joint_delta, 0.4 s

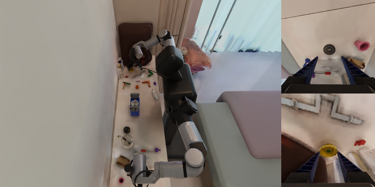R joints -11 -101 24 -106 -77 53 150, 351 -511 25, 21 -15 -97, 58 82 0, 62. L joints 42 94 36 -103 99 76 2, 237 503 58, 0 0 -100, 100 -6 0, 85. Camera 231 654 1118, 1 -61 -79, -100 -1 0

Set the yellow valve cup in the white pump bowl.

R502473492489476498492459 L495471521486532517509499
